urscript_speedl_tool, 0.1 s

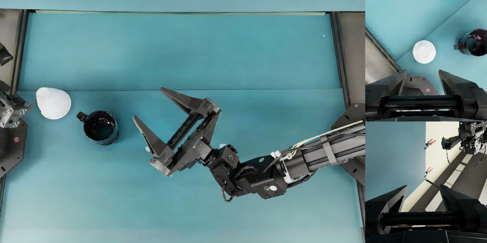R -46 527 177, -74 -34 58, -62 0 -79, 63. L -342 640 238, 24 91 34, 79 2 -62, 63. Camera 783, 1 96 27, 100 -1 0

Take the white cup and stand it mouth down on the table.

speedl(in_tool([0.000, 0.000, 0.000, 0.00, 0.00, 0.00]), a=5) # right
rq_move(0) # right
speedl(in_tool([0.000, 0.000, 0.000, 0.00, 0.00, 0.00]), a=5) # left
rq_move(1) # left
